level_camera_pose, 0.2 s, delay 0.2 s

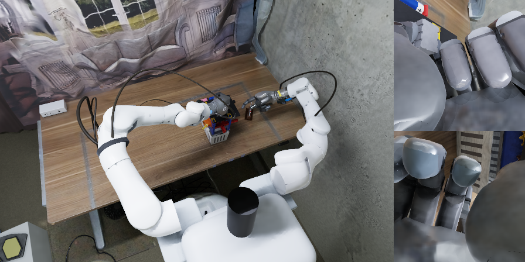R 279 1079 850, -68 33 -65, 22 -77 -61, 93, tips -64 -113 231, -65 -223 230, -8 -128 156, 13 -124 144, 20 -139 139. L 97 991 825, -23 43 87, 97 -1 25, 20, tips -50 157 223, -50 185 224, -16 144 139, 0 148 130, 17 150 127. Camera 1238, 0 83 55, 100 0 0
R570770463432533435522423439093t500500500i500500500m500500500r500500500l500500500 L524748456477543587597499525020t500500500i500500500m500500500r500500500l500500500

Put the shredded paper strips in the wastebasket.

R570770463432533435522423439095t500499500 L524749456479546586597500524000
